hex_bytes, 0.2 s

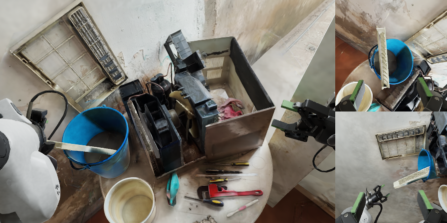R 257 571 368, -88 0 48, 0 100 0, 91. L -389 523 291, -37 79 48, 20 -44 88, 91. Camera 1140, -7 82 56, 100 9 0

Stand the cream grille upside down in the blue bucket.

80080080080080080000F7FE7FE8058008087F700D
